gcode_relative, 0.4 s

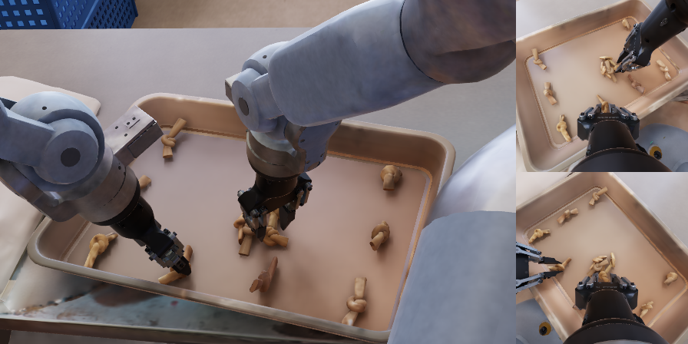R 593 -78 23, 21 15 -97, 60 -80 0, 33. L 531 36 25, 23 -21 -95, -67 -74 0, 22. Camera 0 -198 705, 71 15 -69, 11 -99 -11

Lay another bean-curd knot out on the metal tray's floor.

T1 G91 G1 X-0.4 Y-0.1 Z0.4 A0.1 B0.1 C0.1 S23.5
T2 G91 G1 X-0.3 Y-1.1 Z0.6 A0.0 B0.0 C0.0 S34.4
